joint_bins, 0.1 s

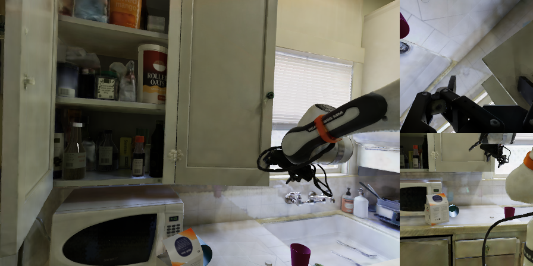R joints -38 -21 21 -136 11 160 40, 573 -180 573, 63 -24 -74, 74 49 47, 88. Camera 90 512 746, 84 -55 -1, -55 -84 4

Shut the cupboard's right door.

129 132 126 132 128 129 125 254
